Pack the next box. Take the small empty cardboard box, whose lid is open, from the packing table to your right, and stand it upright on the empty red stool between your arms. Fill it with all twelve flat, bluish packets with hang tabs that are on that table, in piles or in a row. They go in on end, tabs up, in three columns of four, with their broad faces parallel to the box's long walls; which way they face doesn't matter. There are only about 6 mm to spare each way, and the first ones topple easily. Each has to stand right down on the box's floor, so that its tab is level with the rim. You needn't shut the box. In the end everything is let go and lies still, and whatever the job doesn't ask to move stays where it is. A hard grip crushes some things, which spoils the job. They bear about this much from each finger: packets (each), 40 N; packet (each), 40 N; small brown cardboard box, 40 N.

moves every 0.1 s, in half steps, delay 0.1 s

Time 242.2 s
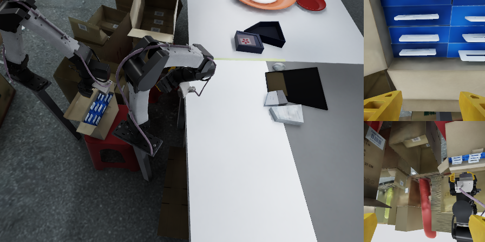C561 R493680405437567539447500415086 L403720411487599504474501404055

L558370409490498474507
L550404433491496478506
L541426449491496481500
L526448469492496485500
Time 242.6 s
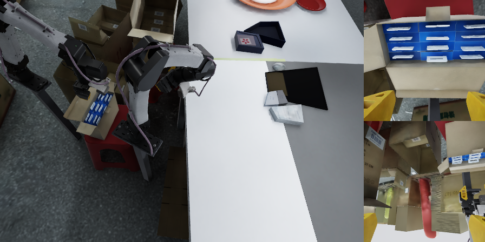C561 R493680405437567539447500415086 L410705400496600504472502404066

L518458478493498490500
L512466484492500491500
L513468485493500490500
L513470485493502490500
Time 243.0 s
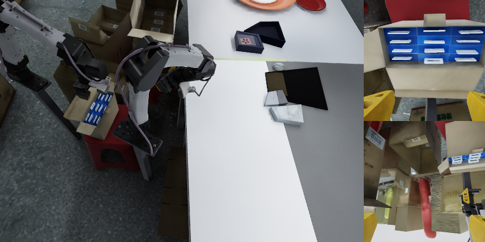C561 R493680405437567539447500415086 L411702398497600503474503403067

L512470486493502490500
L512472486493502493500
L509476489495502494500
L505486493
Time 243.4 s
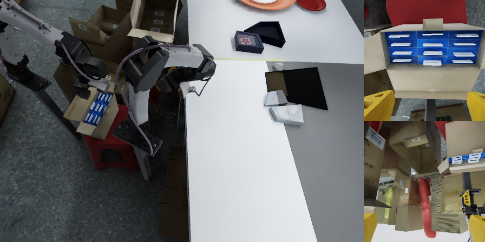C561 R493680405437567539447500415086 L413701397500600502474502403067

L497496497
hold
hold
hold
